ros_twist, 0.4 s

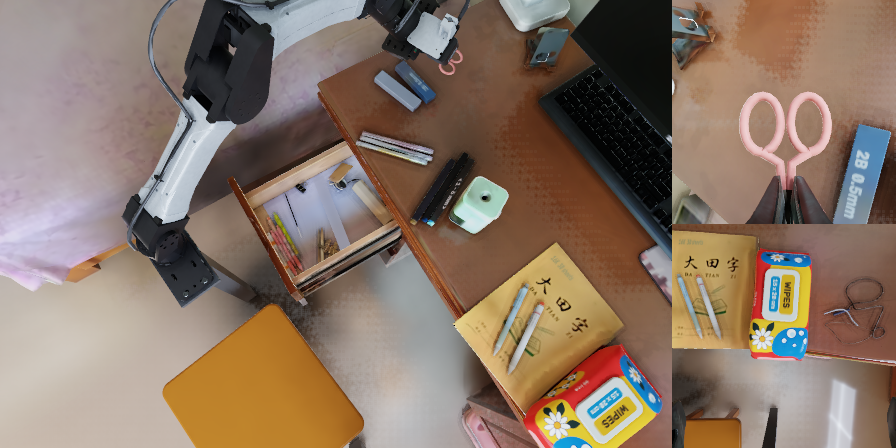R 275 -350 331, 52 0 -86, 2 -100 1, 98. L 603 301 99, 53 -41 -74, -85 -28 -45, 7. Camera 137 -5 786, 16 21 -96, 79 -61 0

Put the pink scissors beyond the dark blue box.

right_twist: {linear: {x: 0.000, y: 0.000, z: 0.000}, angular: {x: 0.00, y: 0.00, z: 0.00}}
right_gripper: {position: 0.098}
left_twist: {linear: {x: 0.038, y: 0.005, z: -0.078}, angular: {x: 0.00, y: 0.00, z: -0.01}}
left_gripper: {position: 0.000}
